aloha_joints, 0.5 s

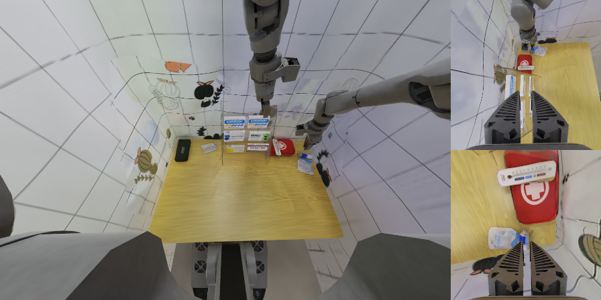R joints 48 -44 -147 -69 37 -25 39, 560 -493 100, 9 -24 -97, 97 -18 13, 18. L joints -74 5 114 -88 -91 52 -22, 520 -146 402, 23 -27 -94, -97 -4 -23, 31. Base. Head 0 53. Camera 52 25 745, 60 1 -80, 1 -100 0
[-1.297, 0.089, 1.990, -1.532, -1.592, 0.913, -0.378, 0.26, 0.833, -0.762, -2.566, -1.208, 0.653, -0.428, 0.682, 0.15, 0.000, 0.000, 0.000, 0.000, 0.931]

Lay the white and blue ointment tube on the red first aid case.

[-1.297, 0.089, 1.990, -1.532, -1.592, 0.913, -0.378, 0.26, 0.827, -0.761, -2.561, -1.191, 0.653, -0.416, 0.686, 0.41, 0.000, 0.000, 0.000, 0.000, 0.930]
